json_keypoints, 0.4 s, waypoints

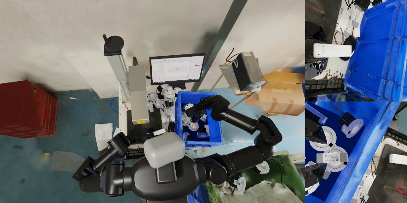R 343 -256 166, -11 23 -97, 93 37 -1, 43. L 265 11 102, 19 -74 -64, -97 -24 0, 28. Camera 60 35 1281, 37 -2 -93, -9 -100 -2
{"right": {"points": [355.6, -283.8, 282.5, 313.7, -267.8, 166.8, 372.1, -244.4, 166.0]}, "left": {"points": [242.5, 100.7, 179.1, 241.6, 5.6, 102.1, 288.3, 17.2, 102.3]}}

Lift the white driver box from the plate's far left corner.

{"right": {"points": [332.7, -246.8, 375.2, 293.2, -222.1, 260.3, 353.4, -203.7, 260.7]}, "left": {"points": [242.5, 100.6, 179.0, 249.4, 7.3, 102.2, 280.4, 15.0, 102.3]}}
